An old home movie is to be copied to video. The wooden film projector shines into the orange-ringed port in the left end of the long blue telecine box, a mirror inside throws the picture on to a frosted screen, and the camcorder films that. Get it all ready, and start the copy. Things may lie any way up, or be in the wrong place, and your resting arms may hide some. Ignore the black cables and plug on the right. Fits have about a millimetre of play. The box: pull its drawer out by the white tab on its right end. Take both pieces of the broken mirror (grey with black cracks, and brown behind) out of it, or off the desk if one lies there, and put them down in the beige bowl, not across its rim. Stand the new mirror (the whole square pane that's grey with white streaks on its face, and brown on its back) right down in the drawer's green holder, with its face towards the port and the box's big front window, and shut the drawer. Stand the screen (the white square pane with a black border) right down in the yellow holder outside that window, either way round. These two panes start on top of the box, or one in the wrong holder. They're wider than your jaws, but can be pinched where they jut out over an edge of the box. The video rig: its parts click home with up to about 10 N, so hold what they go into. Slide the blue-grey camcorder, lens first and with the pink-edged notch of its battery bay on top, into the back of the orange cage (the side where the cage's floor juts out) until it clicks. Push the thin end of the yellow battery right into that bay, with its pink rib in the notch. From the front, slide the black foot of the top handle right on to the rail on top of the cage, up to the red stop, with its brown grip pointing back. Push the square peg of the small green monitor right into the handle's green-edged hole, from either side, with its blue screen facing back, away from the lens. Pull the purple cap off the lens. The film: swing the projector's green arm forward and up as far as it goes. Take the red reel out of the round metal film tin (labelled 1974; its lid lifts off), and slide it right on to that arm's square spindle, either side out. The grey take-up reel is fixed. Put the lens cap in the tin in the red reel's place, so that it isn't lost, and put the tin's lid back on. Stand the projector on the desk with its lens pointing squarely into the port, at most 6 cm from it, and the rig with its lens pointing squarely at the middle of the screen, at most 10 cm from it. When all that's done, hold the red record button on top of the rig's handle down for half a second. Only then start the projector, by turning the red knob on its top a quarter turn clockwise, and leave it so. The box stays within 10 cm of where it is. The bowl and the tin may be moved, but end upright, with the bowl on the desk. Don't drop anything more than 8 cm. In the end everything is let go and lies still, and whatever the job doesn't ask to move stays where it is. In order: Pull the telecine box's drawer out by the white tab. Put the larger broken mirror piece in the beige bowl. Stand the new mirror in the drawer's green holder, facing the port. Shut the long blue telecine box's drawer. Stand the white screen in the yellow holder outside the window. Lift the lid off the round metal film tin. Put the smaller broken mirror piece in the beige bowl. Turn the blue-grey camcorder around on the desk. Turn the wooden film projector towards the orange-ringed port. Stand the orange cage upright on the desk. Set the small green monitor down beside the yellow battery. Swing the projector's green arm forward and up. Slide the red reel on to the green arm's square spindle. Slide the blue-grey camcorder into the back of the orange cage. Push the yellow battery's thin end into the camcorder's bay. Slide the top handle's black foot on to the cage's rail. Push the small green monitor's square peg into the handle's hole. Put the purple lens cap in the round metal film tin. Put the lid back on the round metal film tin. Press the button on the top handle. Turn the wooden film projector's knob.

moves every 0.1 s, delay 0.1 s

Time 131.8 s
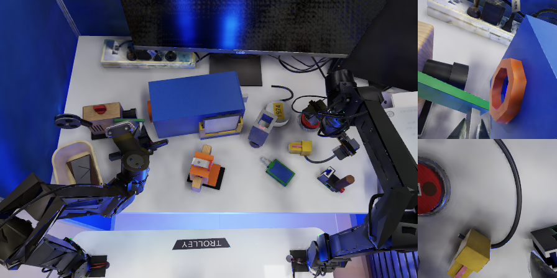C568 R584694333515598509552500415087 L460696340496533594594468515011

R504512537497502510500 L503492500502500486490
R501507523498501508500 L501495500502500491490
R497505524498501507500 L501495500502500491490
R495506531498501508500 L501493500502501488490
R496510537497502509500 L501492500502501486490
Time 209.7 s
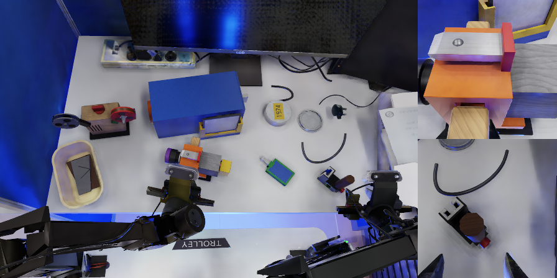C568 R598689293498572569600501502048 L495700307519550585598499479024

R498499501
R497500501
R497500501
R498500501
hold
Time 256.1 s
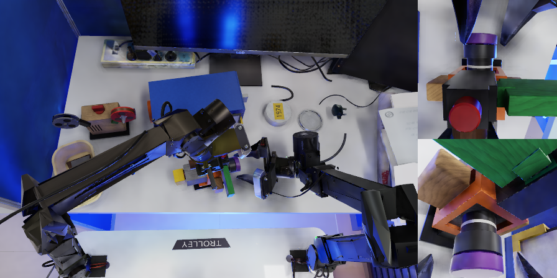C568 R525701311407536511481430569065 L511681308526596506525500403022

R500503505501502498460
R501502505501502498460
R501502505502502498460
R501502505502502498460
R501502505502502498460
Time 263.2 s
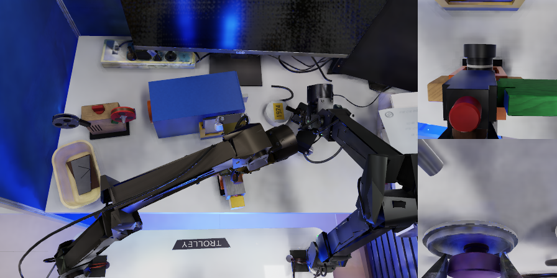C568 R587711353523587544412499547042 L522679310496596526599500516022

R500501498
R500501498
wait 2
R500501499500500500517 L500501499
R500501499500500500517 L499502498
R500501499500500500514 L499502499
R499496506 L500502500
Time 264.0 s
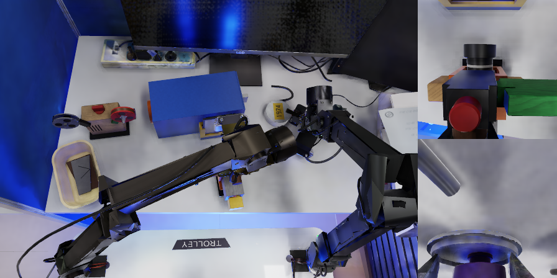C568 R587712351523588542412501548056 L522679309495596527599500516022

R499496505 L501504501
R499496505 L501506501
R499497505 L502508501
R499497504 L502508501
R495484498 L501505501
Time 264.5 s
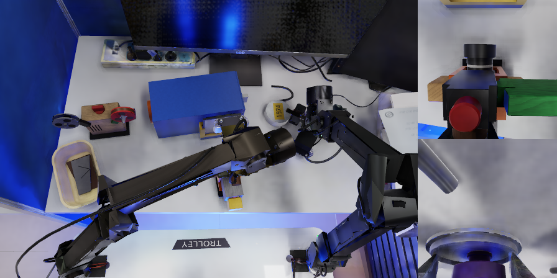C568 R587712352523587542412500548057 L521681309495596527599501516022

R492473491500500501500 L501502501
R484472493497497502507 L501502500
R478480496494495502507 L501503500
R470489500491492503515 L501503500
R467493502491491504513 L501502501
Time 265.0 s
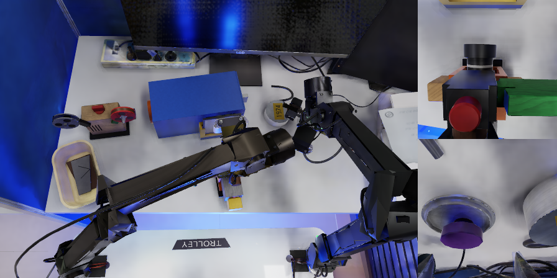C568 R580701352519589542410500543067 L522681309496596527599500516022

R469496503491492504507 L501502501
R478498501492494502500 L501502500
R483501501493495501512 L501502500
R485504501494495501512 L501502501
R485504502495496502506
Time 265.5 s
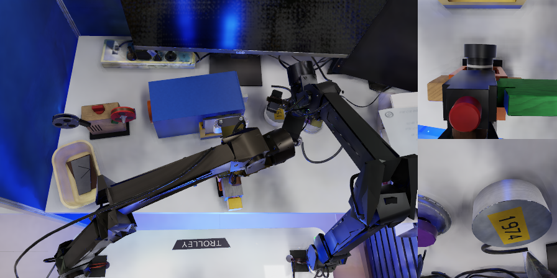C568 R568699354511594533405500533084 L522681309496596527599500516022

R488503502496496502500
R491502501496497501500
R492502500496497500500
R492503500496497501500
R492503500497497501500
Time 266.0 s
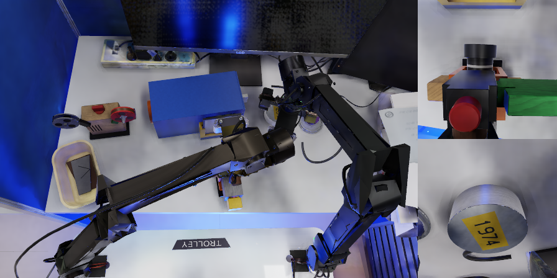C568 R563700356508595529404500528087 L522681310496596527599500516022

R492502500497497501500
R494501499497497500500
R498501498
R500502497
R500501498
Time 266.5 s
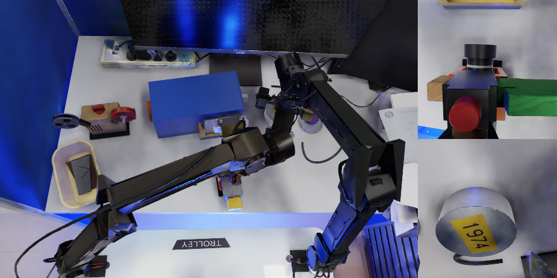C568 R561701357507596527403500525087 L522681310496596527599500516022

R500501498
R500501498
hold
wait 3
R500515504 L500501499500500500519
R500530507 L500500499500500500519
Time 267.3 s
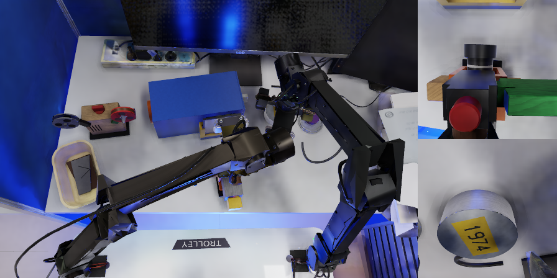C568 R561702356507596526403500525087 L522681310496596527599500516023

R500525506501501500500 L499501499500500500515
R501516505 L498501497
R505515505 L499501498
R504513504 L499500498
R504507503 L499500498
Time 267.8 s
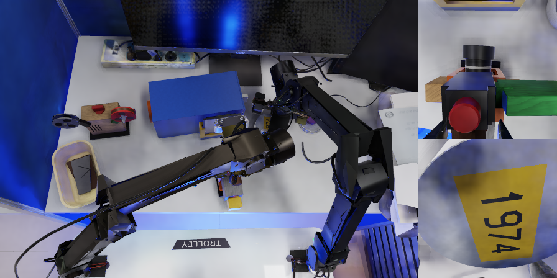C568 R560712358506596526403499524087 L522681310496596528599499516039

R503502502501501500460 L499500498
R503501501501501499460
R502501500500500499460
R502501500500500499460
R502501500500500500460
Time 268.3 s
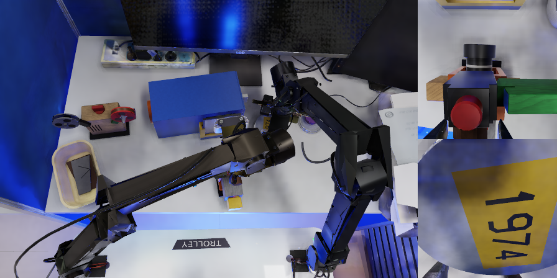C568 R561713359506596526403499525033 L522681310496596528599499516039

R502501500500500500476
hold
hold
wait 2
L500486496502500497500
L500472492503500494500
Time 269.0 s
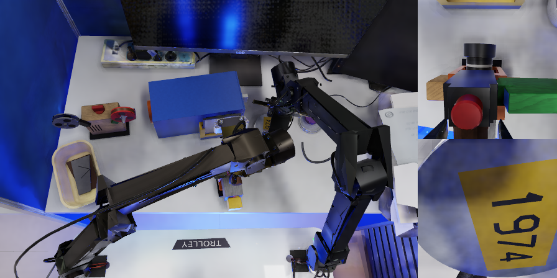C568 R561713359506596526403499525000 L522681309497596527599499516039

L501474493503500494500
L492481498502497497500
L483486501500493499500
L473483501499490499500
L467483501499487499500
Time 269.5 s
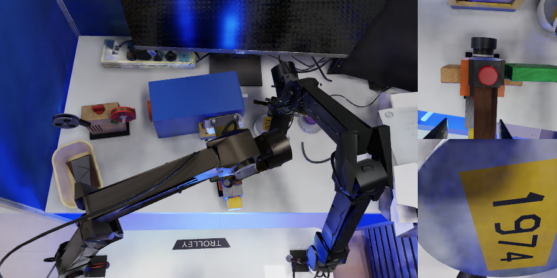C568 R561713359506596526403499525000 L518670306502595530598492520039

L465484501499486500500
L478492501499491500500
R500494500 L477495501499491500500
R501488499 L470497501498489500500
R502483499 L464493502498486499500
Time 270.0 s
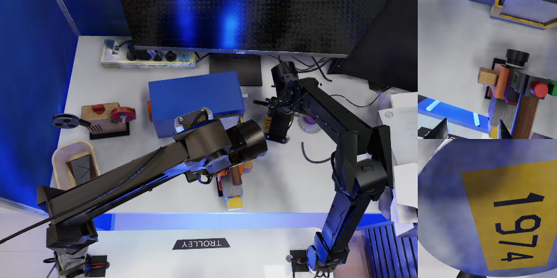C568 R561713359506596526403500525000 L504664306498596528593492537039

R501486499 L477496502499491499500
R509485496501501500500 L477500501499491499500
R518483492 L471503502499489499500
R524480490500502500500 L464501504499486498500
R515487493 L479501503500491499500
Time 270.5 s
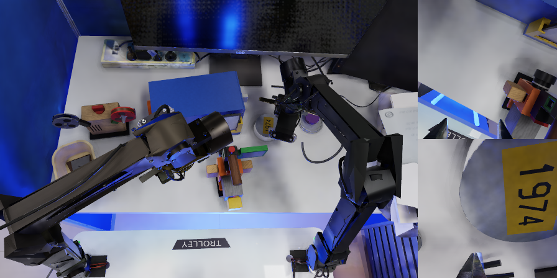C568 R566706357506596527403499526000 L488662305494597525584491553039

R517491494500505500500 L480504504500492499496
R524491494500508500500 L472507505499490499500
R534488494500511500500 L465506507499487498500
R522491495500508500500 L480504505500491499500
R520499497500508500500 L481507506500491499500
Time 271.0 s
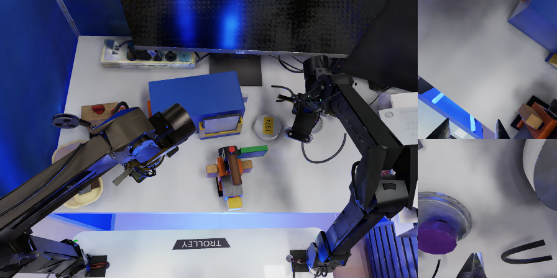C568 R578702355509596525407499536000 L473663306492597523573491567036

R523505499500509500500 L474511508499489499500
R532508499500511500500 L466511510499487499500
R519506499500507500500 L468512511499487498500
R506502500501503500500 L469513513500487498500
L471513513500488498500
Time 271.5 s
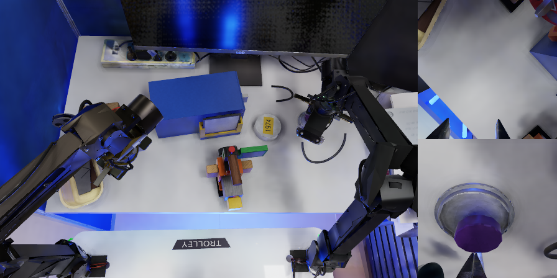C568 R588704354512596523412500547000 L458668309489598519558491581036

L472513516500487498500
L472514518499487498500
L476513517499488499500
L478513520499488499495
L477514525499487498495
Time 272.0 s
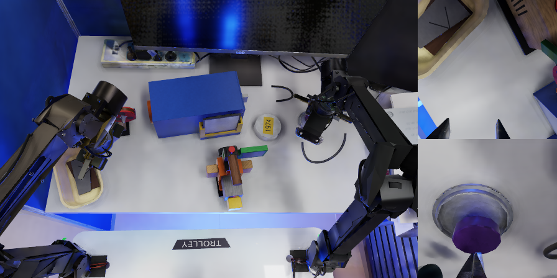C568 R588704354512596524412499547000 L443674315487598515537490592035

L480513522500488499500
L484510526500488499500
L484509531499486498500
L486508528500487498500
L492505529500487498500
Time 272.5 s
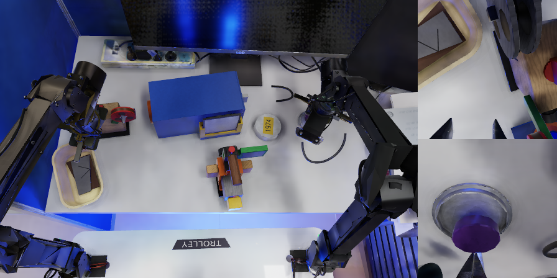C568 R588704354512596524412499547000 L433679326487598511516491598032

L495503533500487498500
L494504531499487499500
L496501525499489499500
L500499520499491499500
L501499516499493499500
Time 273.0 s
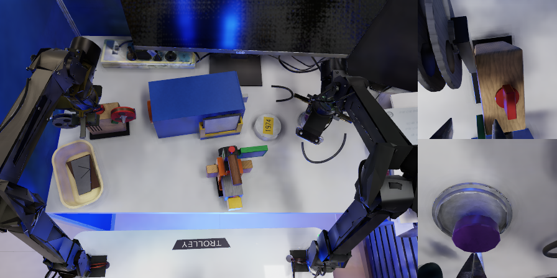C568 R588704354512596524412499547000 L430679339487599510497490599032

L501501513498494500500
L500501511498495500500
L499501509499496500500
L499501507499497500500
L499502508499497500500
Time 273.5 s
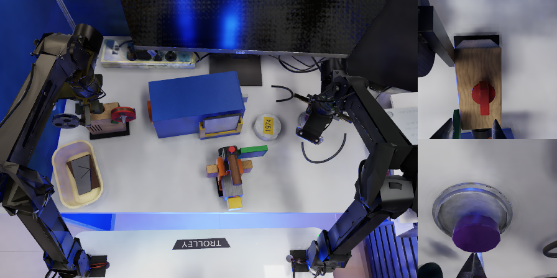C568 R588704354512596524412499547000 L431678345487599508489490599032

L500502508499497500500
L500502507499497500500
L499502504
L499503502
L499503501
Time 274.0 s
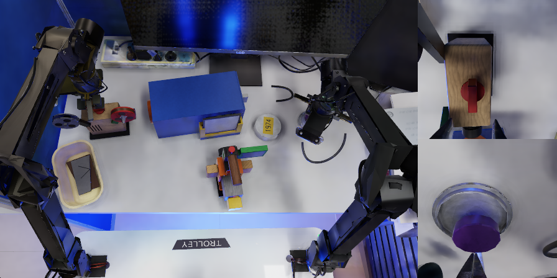C568 R588704354512596524412499547000 L431678347487599508486490599032

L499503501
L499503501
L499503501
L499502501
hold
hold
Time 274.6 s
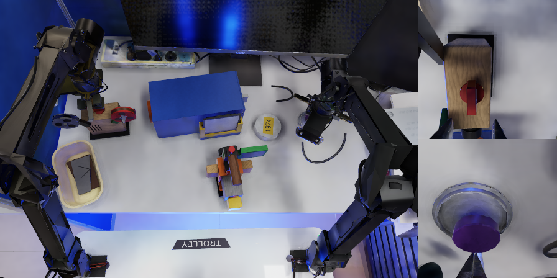C568 R588704354512596524412499547000 L431678348487599507485491599032

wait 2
R487500497495503503518
R473499495490506507518
R464500493487508510529
R464501489485509512519
R465501489485510512527
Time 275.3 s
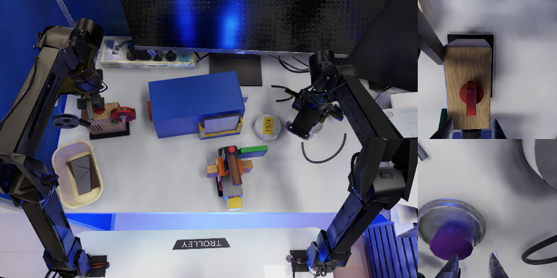C568 R578703353507599514415498553030 L430678348487599507485491599032

R464501488484510512519
R477501490489506508509
R479501491490505507519
R479500493490506507518
R476501492490506507509
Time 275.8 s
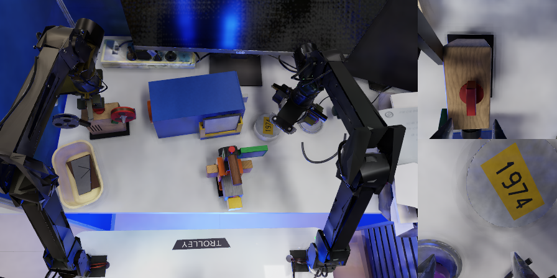C568 R566702350495600497422498562065 L430678348487599507485491599032

R484501492493504505500
R487500494494503505518
R488500495494503505518
R487501495494503505510
R488501495494503504500
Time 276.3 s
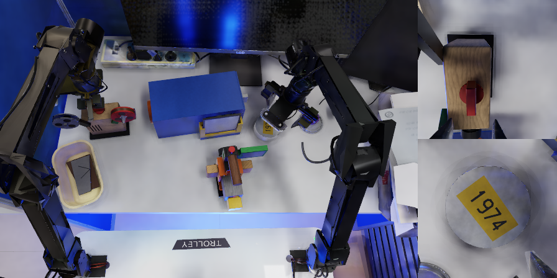C568 R560702349489599489426499567087 L430678348487599507485491599032

R489501495494503504500
R489501495494502504500
R489501495495502504500
R491501495495502504500
R494500496496502503500
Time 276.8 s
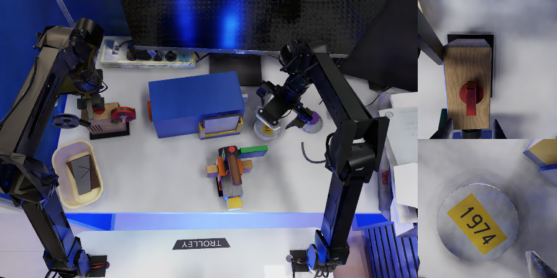C568 R556701348485598485428500569087 L430678348487599507485491599032

R496501496497501502500
R497501497
R497501497
R497501497
R497501497
R498501498
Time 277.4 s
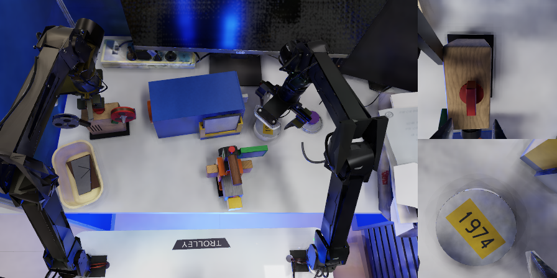C568 R555701347484597483428500570087 L430678348487599507485491599032

R499501498
hold
hold
hold
R497515496
R493529494500498500500
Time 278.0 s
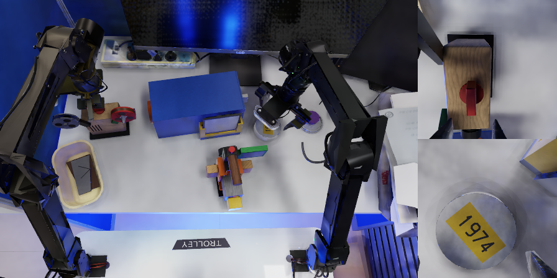C568 R554703346483597481428501570087 L430678348487599507485491599032

R494522498
R495515502
R498515501
R498512500
R498507501
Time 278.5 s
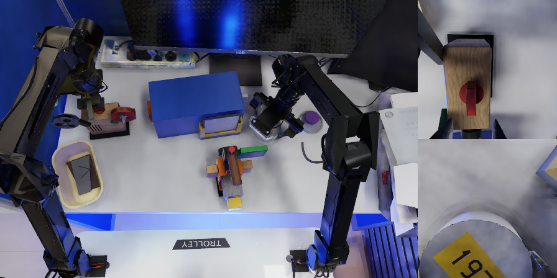C568 R552712344483597481427501569087 L430678348487599507485491599032

R499503502501500500460
R500501501501500500460
R500501501501500500460
R500501501501500500460
R500501501500500500460
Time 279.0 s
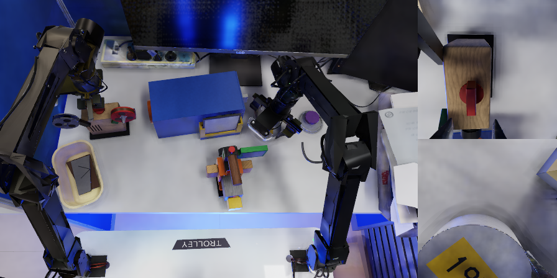C568 R552713344483597481427500569078 L430678348487599507485491599032

R501492501
R503483501
R513478502500503500490
R523477503500506500490
R532479505501507500490
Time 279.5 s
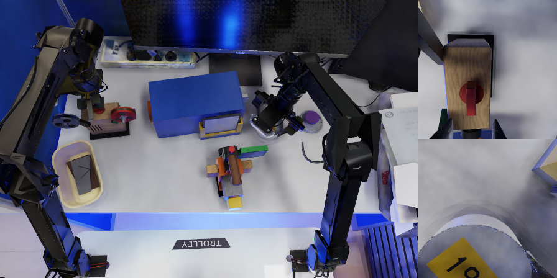C568 R554709345483597481429501570078 L430678348487599507485491599032

R535482506501507500490
R532485505500505500490
R533488505500505500490
R533493505500505500490
R532497504499505500490
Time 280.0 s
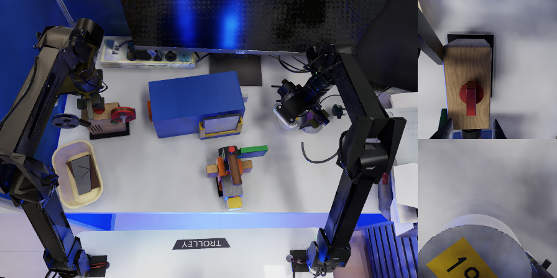C568 R570703349480597485438500579078 L430678348487599507485491599032

R521498502
R516500501500502500490
R515501502500502500490
R516502503500503500490
R514502503
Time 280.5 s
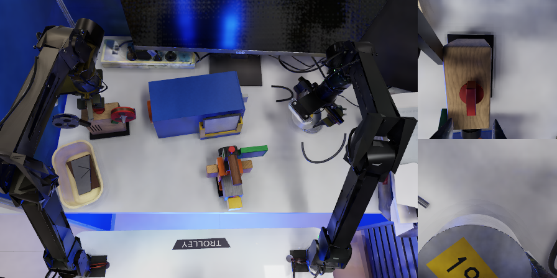C568 R580703350479597486444500583078 L430678348487599507485491599032

R511500502500502500490
R509500502
R508500502
R508500501500501500490
R508500500
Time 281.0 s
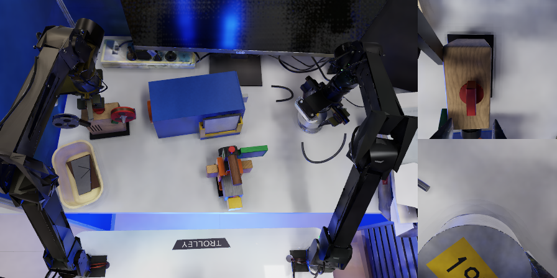C568 R584705352479597486446500584078 L430678348487599507485491599032

R507499501500501500490
R504499501
R502498500
R501498500
R501498500
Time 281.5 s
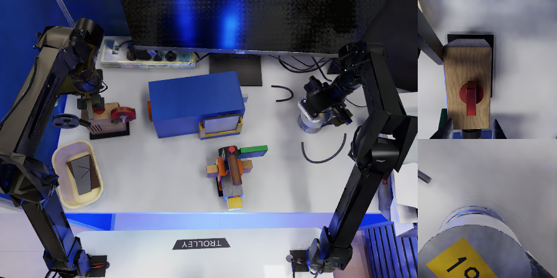C568 R586705352479597487448500585078 L430678348487599507485491599032

R501498499
hold
hold
R499505498502500497490
R498510496504500493490
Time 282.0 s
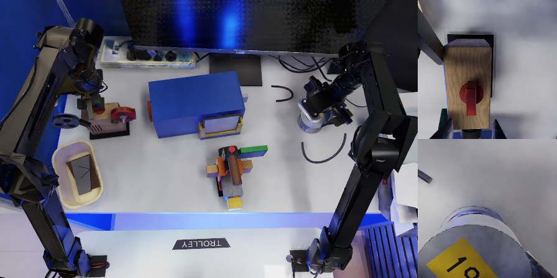C568 R586705351479597486447500585078 L430678348487599507485491599032

R499510498505500492490
R499507502506501493490
R501508503504501495490
R502508503502501497490
R502504503
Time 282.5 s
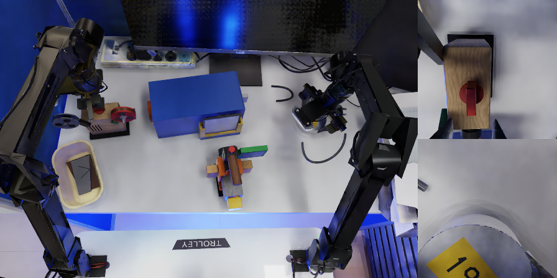C568 R585710350486599491447500585078 L430678348487599507485491599032

R501502502
R503501502
R506501503
R507501504
R508501504
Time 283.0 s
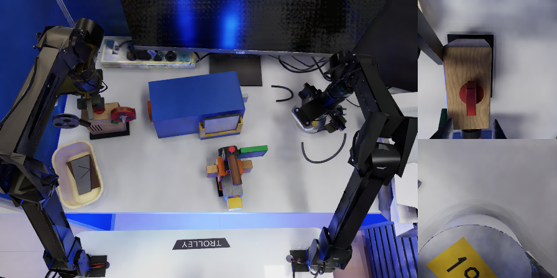C568 R586711351486599492447500585078 L430678348487599507485491599032

R505502502499500501490
R503503501498500504490
R501504500496500506490
R500504500496499507490
R500502499498499505490
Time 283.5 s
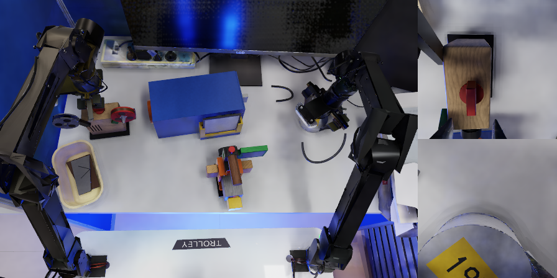C568 R588712352481598488448500585078 L430678348487599507485491599032

hold
hold
hold
hold
R499501500499500500514
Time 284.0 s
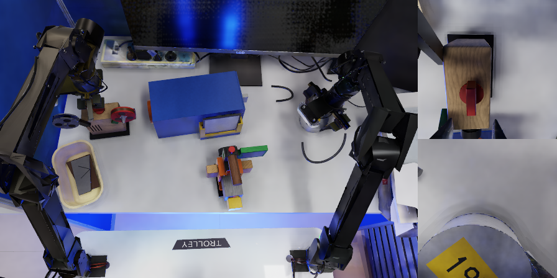C568 R588712351478597487447500585078 L430678348487599507485491599032

R499501500499500500510
R499500500500500500509
hold
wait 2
R504484503
R507468504
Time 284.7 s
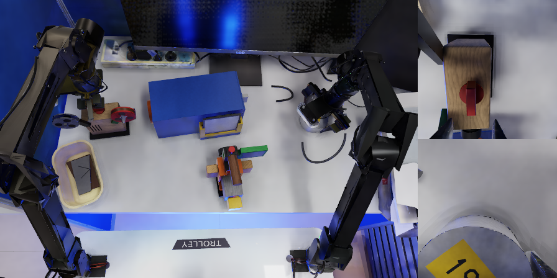C568 R588712352478597487447500585087 L430678348487599507485491599032

R499467498499502500495
R490475489498503501495
R474471482498505503485
R462463478499507503488
R455462475498508504484
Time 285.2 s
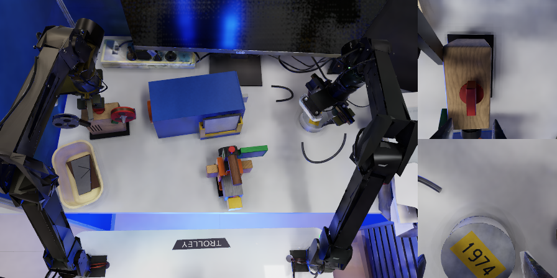C568 R583697349477596487450500587075 L430678348487599507485491599032

R454465474498509503489
R461473477498508503484
R467477481499507502489
R471481483498506502494
R480487488499504502500
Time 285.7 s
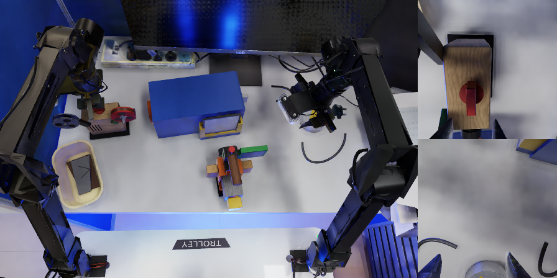C568 R564683338472595488459499591052 L430678348487599507485491599032

R479488488499505502489
R475486486499505501490
R469482484499505502495
R478488488499504502500
R479490488499505502489
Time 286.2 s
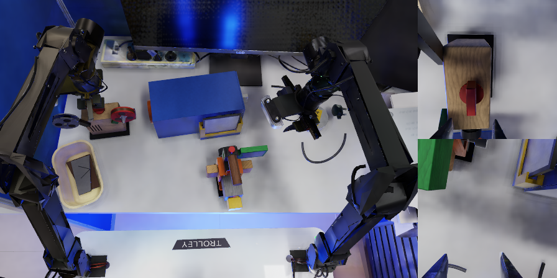C568 R552676331469594489463499593042 L430678348487599507485491599032

R475488486499505502489
R468484484500505503494
R478489489500505502500
R478491490499505502488
R473490487499506502488
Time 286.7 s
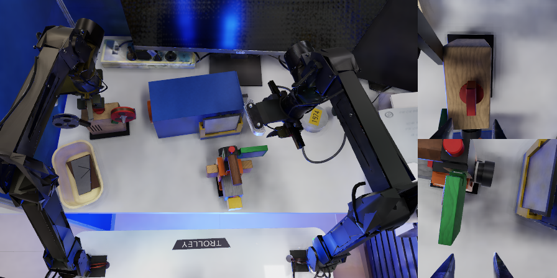C568 R541671323466594489469500595028 L430678348487599507485491599032

R468488484500506503494
R477490489500505502500
R481494493499505502487
R482496494499505502487
R482495493500504502495
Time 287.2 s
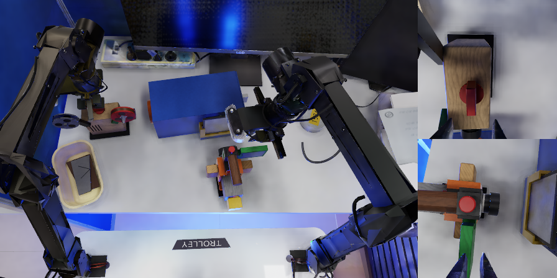C568 R530667317464593490475501597009 L430678348487599507485491599032

R485496494501504502500
R488497496500504502500
R491497498501503502500
R492497499
R492497498501502502500
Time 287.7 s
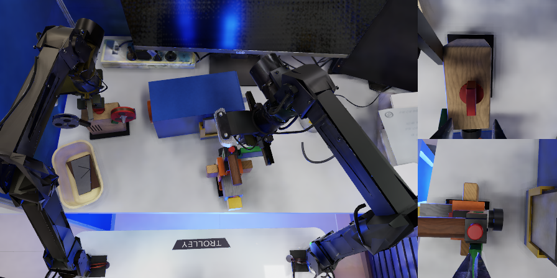C568 R524666313462592491479501598005 L430678348487599507485491599032

R492497498
R492497498500502501500
R494498500
R496498502
R498499503
